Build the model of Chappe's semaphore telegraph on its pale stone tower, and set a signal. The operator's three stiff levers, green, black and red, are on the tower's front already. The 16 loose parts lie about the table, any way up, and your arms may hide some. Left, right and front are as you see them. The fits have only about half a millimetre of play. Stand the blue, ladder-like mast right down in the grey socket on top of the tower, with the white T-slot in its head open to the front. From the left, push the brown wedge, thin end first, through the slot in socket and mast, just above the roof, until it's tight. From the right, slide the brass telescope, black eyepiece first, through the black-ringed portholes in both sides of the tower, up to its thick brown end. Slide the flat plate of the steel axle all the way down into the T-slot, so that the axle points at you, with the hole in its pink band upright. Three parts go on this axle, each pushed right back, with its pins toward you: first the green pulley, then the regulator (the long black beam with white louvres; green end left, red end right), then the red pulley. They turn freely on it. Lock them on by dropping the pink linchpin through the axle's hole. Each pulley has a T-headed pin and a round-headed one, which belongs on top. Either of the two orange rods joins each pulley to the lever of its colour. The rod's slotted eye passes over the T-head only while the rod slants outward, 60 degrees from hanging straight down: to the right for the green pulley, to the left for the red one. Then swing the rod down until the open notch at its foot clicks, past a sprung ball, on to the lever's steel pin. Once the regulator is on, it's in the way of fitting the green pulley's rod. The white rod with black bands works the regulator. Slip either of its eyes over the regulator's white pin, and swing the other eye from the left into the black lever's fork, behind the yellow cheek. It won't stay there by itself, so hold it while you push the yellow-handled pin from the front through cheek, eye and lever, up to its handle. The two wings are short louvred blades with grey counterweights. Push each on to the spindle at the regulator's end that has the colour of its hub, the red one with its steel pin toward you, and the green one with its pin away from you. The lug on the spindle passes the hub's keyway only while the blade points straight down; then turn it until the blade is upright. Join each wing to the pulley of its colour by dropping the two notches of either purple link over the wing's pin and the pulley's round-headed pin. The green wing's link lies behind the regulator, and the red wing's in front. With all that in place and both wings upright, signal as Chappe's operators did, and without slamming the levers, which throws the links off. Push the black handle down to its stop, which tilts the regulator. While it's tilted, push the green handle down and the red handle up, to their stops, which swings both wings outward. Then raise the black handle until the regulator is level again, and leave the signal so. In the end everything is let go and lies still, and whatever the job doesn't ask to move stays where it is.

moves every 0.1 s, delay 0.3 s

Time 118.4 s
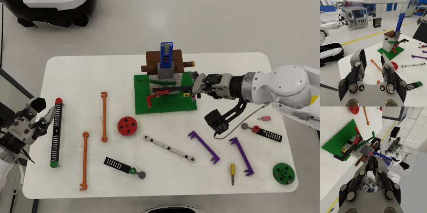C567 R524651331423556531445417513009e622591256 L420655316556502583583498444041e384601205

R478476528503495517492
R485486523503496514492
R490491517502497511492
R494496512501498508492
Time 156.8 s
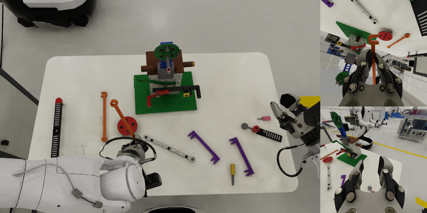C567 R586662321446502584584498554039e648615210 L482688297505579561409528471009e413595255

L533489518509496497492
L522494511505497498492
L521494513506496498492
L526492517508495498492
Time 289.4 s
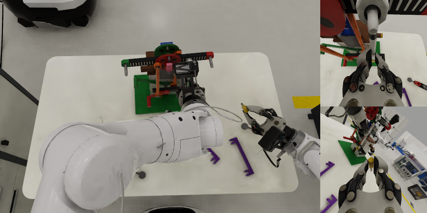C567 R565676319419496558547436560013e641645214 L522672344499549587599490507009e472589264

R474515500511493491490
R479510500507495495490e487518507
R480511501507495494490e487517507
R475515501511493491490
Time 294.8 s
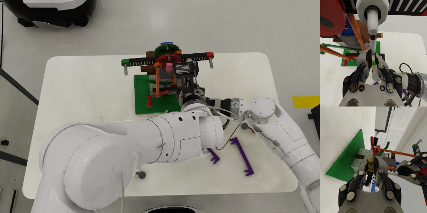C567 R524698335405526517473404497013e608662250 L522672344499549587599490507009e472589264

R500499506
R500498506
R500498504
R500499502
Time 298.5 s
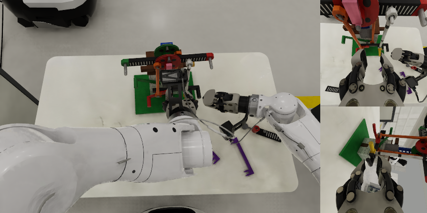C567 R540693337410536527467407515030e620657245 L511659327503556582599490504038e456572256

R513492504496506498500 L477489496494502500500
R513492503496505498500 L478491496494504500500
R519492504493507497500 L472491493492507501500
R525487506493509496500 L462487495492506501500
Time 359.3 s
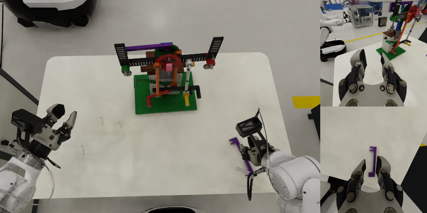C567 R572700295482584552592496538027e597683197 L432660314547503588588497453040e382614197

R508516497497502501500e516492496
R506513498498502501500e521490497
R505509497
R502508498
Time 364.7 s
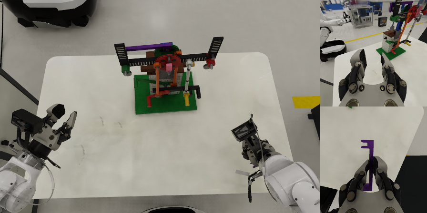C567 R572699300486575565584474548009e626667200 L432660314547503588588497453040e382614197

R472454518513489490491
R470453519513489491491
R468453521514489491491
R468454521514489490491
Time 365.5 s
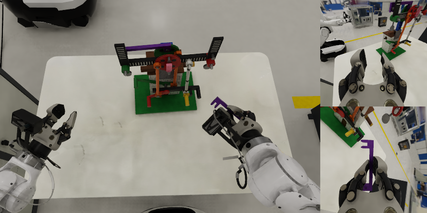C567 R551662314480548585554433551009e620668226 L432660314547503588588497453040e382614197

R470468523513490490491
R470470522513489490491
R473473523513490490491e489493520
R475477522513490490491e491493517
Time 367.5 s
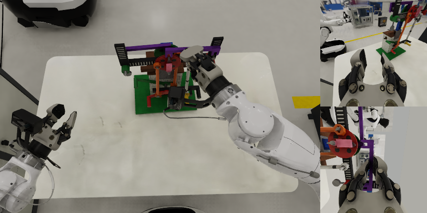C567 R518630344444504583495400501009e614653253 L432660314547503588588497453040e382614197

Re497505499
R500502501
hold
hold
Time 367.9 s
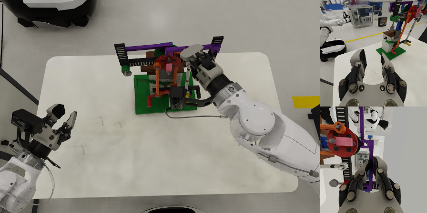C567 R518630344443504582493400500009e615653253 L432660314547503588588497453040e382614197

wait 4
R500504500
R500507500500499500491
R500506500
R501505501
R501505500
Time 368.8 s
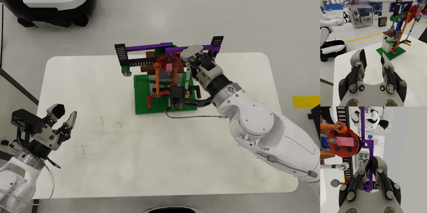C567 R518631344443504582494400500009e614654253 L432660314547503588588497453040e382614197

R500506500
R500506500
R500505500
R500506500
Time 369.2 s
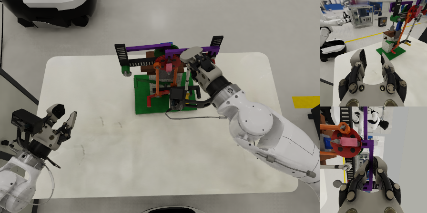C567 R518633344442504582494400500009e615654252 L432660314547503588588497453040e382614197

R501504500
R501502500
hold
hold
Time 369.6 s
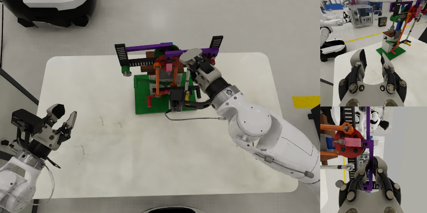C567 R518635344442504582494400500009e615655252 L432660314547503588588497453040e382614197

hold
R500503500
R500505500
R501507501
R501507501
R501504500
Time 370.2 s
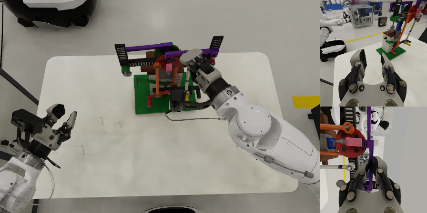C567 R518635344442504582494400500009e615655251 L432660314547503588588497453040e382614197

R500502500
hold
hold
hold
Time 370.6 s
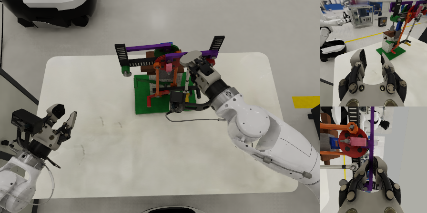C567 R518637345442504582494400500009e615655251 L432660314547503588588497453040e382614197

L501501501498499498500
R500500500 L502502501496498496500
R500500500500500500518 L510504503493497492500
R500500500500500500518 L517506506491495490500
R503500496500500500515 L526510508490495489489
R506500491 L532512510490496489489
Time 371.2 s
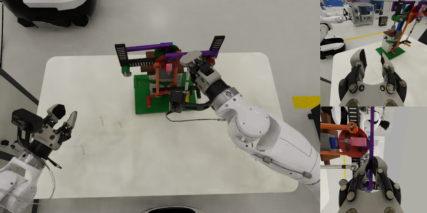C567 R518637345442504582494400500010e615655251 L432661314545505589589491456040e382615198

R506499492 L525508507493497492492
R507498490 L524507508495498493500
R509498486 L527511511494497492500
R510499484 L530513511493496491500
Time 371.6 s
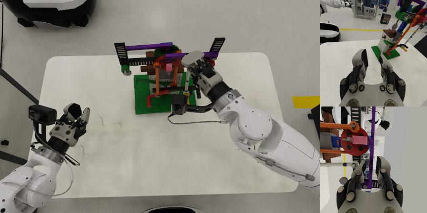C567 R520638343442504582493400500026e617655249 L442666318539511591590472465031e383622202

R510502484500503501500 L529512512493496492500
R511505485500507501500 L530513513493497492500
R509506485500508500500e500511487 L529513513493497492500
R509516487500509500500e496517485 L528513514493496492500
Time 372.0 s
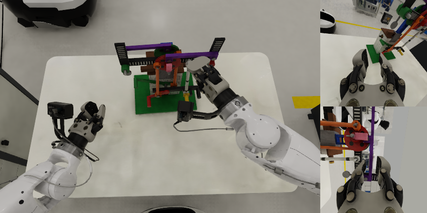C567 R524638338443504582493400500026e621655245 L452671322536516592587459473030e385632209

R509526488500511502500 L529513515493496492500
R508530489500511502500 L527512514493496492500
R506533490500509501500 L523511515493496492500e521527514
R506535493499509501500 L521510515493496492500e521526513
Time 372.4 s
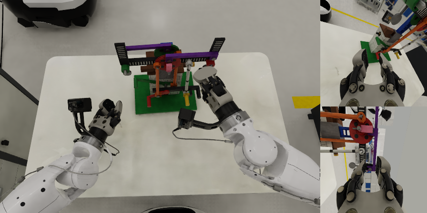C567 R529642333455503589494400500026e621659240 L464677328533521592583447482030e391643217

R506539495498509500500 L519512514492496492500
R505538497499509500500e484520485 L514509513492496493500
R506539498500509500500e482521484 L509505513494496494500
R506539498499509501500 L507502513495497494500
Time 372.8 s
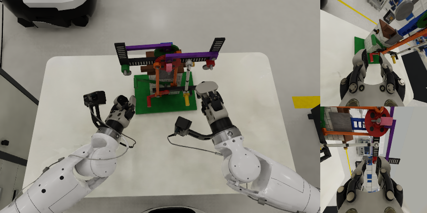C567 R532655330468502595496400500026e618666235 L474682333531527591577436493030e399653224

R506538500499509501500 L504502509495497495500
R505538501499509501500 L500499507497498497500
R505539501499509500500 L500499506498499497500
R504538502499510500500e475515491 L499500504
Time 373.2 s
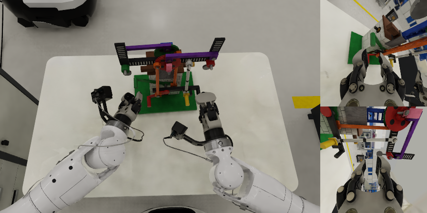C567 R534670329481501598497400501026e612673230 L478685338530532590570429502030e404658228

R504535503499510500500e474514493 L500499502
R504530504500509501500
R505523504500507500500
R502514501499503500500
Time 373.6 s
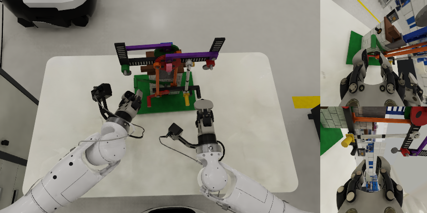C567 R536684329494501600497400501026e604678227 L478685340529534589568427505030e405658229

R501510503500504500500
R501510504500506501500
R501510505500506501500e489500511
R502507505500505500500e493498512
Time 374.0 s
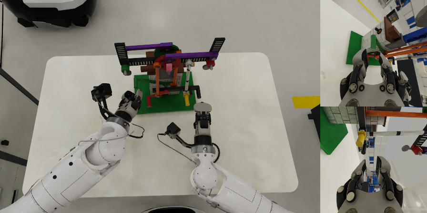C567 R537692331503501600498400502026e598680227 L478685340529534589568427505030e405658229

R501506505500504499500
R500506504500503500500
R500504505500504501500
R501502506501506501500
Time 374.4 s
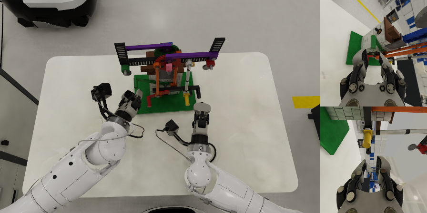C567 R538696332511502599498400502026e593681229 L478685340529534589568427505030e405658229

R500500505501504501500
R501500503
R502499502e501498505
hold
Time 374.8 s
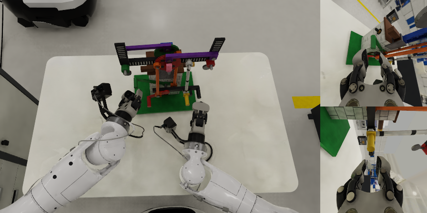C567 R537698334516501599499400502026e589681231 L478685340529534589568427505030e405658229

hold
hold
hold
R500500508 L500500508
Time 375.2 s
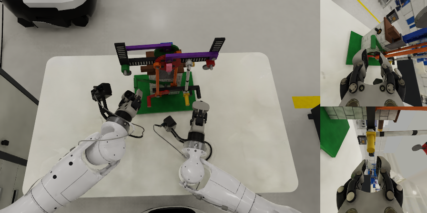C567 R538698334517501599499400502026e588681232 L478685340529534589568427505030e405658229

R499500516 L499500516
R498499519 L498500519
R499499518 L498501518
R500499511500501499494 L499501510500499501494
R500499504500501499494 L499500503500499501494
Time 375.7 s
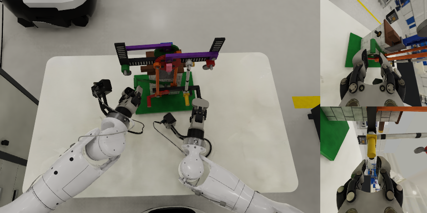C567 R537698338517501599499400502026e587681234 L478684344530534589567426505030e407658231

R499500501500500500488 L500501500500500501488
R500499500500500500488 L500501500500500500488
R499499500500500500490 L500501499500500500488
R499499500500500500492 L500501499500500500491
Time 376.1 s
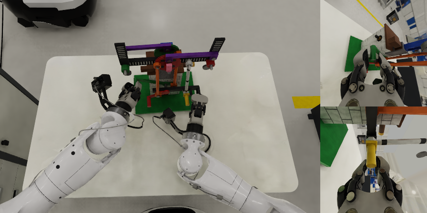C567 R537698342518501598499400502020e585680236 L478684347529534590568427506024e408658234

R500499500500500500495 L500501499500500500492
R500499500500500500495 L500501499500500500495
R499499500500500500504 L500501499500500500495
R499503500500500504500 L500501499500500500504
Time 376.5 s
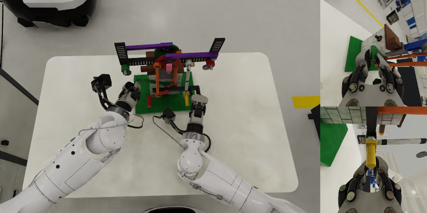C567 R537698342518501598499400502014e585680236 L477684348529534590568427506015e408658234

R499506500500500507500
R499510500499499509500
R498513500499499510500
R498513500499500510500
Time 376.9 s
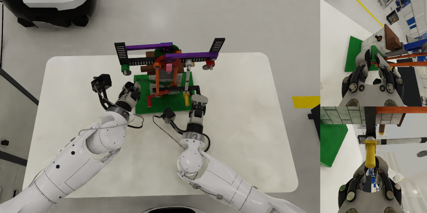C567 R537699342518502598502400501014e585680236 L477684348529534590568427506015e408658234

R498513500499500510500
R498509500499499506500
R498507500500499504500
R498508500500500505500
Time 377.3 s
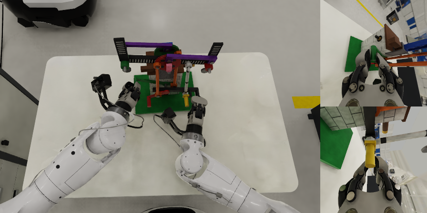C567 R537703342518506598517401503014e583681235 L477684348529534590568427506015e408658234

R498508500499500506500
R497508500499500505500
R498506500499500503500
R498506499
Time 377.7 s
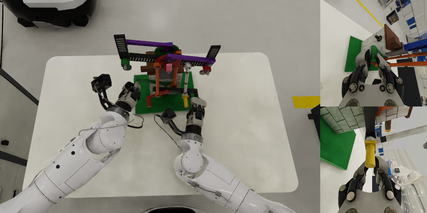C567 R536706342517507598525403503014e582681234 L477684348529534590568427506015e408658234

R499506498
R499507498499499501500
R499506498
R499505498
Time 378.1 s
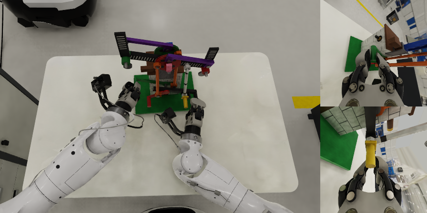C567 R536707341517509598528404503014e581681233 L477684348529534590568427506015e408658234

R499505498
R499505498
R499505498
R499505498
R499505498
R499505498
R499505498
R499505498
R499505498
R499505498
R499505498
R499505498 L499504499500500497500
R499505498 L498506499500500494500
R499505498 L497510499500500491500
R499505498 L496512499500500490500
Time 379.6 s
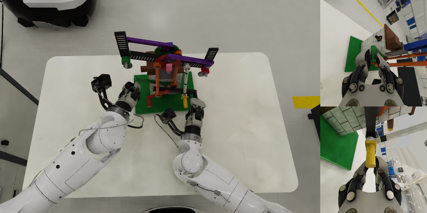C567 R535707341517509598529404503014e581681233 L477684348529533590567426505015e408658233

R499505498 L496514499500500490500
R499505498 L496514499500500490500
R499505498 L497515499499500489500
R499505498 L497515499499499489500
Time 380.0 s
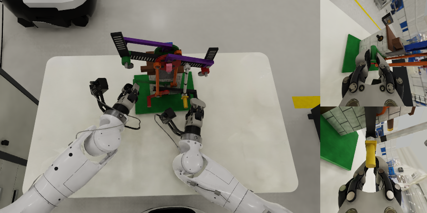C567 R535707341517509598529404503014e581681233 L476687348533528590557418504015e408661231

R499505498 L498515499499499489500
R499505498 L499515499500500490500
R499505498 L499515499500500490500
R499505498 L500515499499500489500
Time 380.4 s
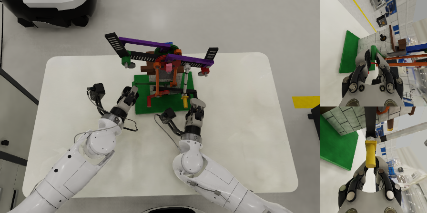C567 R535707341517509598529404503014e581681233 L475692347537521590544410503015e409663228

R499505498 L501515499499500489500
R499505498 L501514499500500490500
R499505498 L501514499500500490500
R499505498 L502513499499500490500
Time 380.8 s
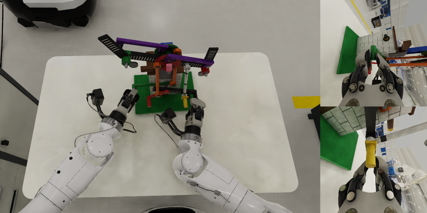C567 R535707341517509598529404503014e581681233 L475697347540514591529404502015e412667226

R499505498 L502509499499500494500
R499505498 L502508499499500495500e508507497
R499505498 L502508499500501494500
R499505498 L502508499500500494500
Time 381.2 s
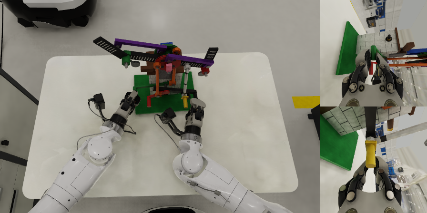C567 R535707341517509598529404503014e581681233 L475701347541508591516401501015e416670225

R499505498 L502508499500500495500
R499505498 L502507499499500497500
R499505498 L502507498
R499505498 L502507498
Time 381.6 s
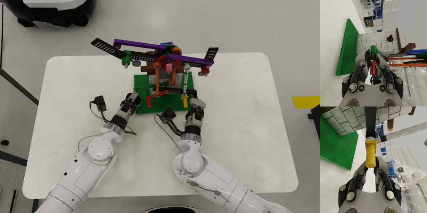C567 R535707341517509598529404503014e581681233 L475704347541504591508400500015e418672225

R499505498 L502507497498501500500
R499505498 L501506497
R499505498 L501505497
R499505498 L501505497
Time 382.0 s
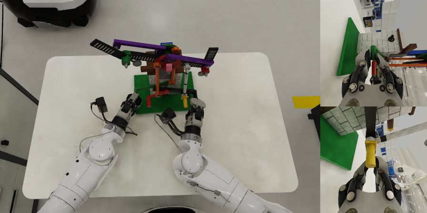C567 R535707341517509598529404503014e581681233 L476705347541503591506400501015e420672225

R499505498 L501505497
R499505498 L501505497
R499505498 L501505497
R499505498 L501505497
R499505498 L501505497
R499505498 L501505497
R499505498 L501505497
R499505498 L501505497
R499505498 L501505497
R499505498 L501505497
R499505498 L501502499500500500490
R499505498 L500500500
R499505498 L500500500500500500514
R499505498 L500500500500500500513
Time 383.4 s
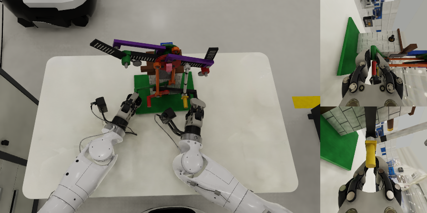C567 R535707341517509598529404503014e581681233 L476705347541503591506400501015e420672225

R499505498 L500500500500500500511
R499505498
R499505498
R499505498
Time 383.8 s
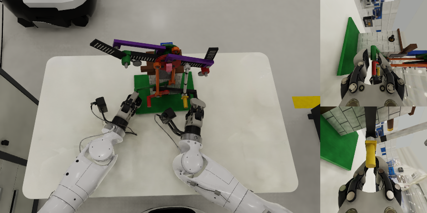C567 R535707341517509598529404503014e581681233 L476705347541503591506400501026e420672225

R499505498
R499505498 L501500494
R499505498 L501500488
R499505498 L501501478
R499505498 L502501473500499500500
R499505498 L510502469500495498500
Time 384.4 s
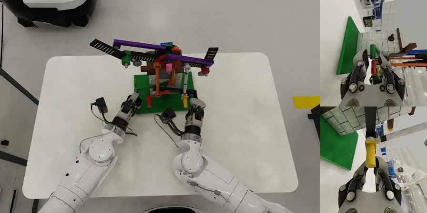C567 R535707341517509598529404503014e581681233 L476705346541503591506400501027e419673224

R499505498 L516502469500492497500
R499505498 L519503471500493497500
R499505498 L513502481500496498500
R499505498 L512502489499495498500
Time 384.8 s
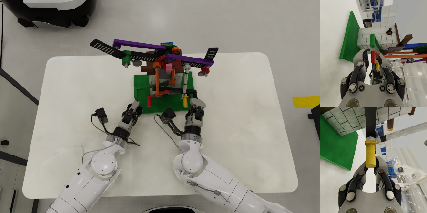C567 R535707341517509598529404503014e581681233 L478705336536502593505400500027e417674217

R499505498 L513501494500494498500
R499505498 L516501494500495497500e519511493
R499505498 L512502495500495498500e517509493
R499505498 L507503497500495499500
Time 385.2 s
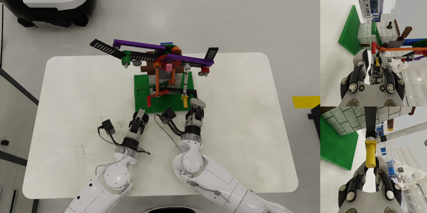C567 R535707341517509598529404503014e581681233 L483705330527501596502400500027e420677212

R499505498 L503503498
R499505498 L502503501500499499500
R499505498 L501503505500498499500
R499505498 L502501507500497499500
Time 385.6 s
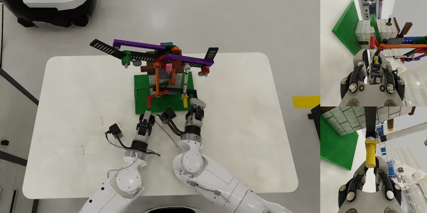C567 R535707341517509598529404503014e581681233 L488705328521499598499400499027e426680211

R499505498 L502499508500496499500
R499505498 L501499505
R499505498 L500499503
R499505498 L498500502
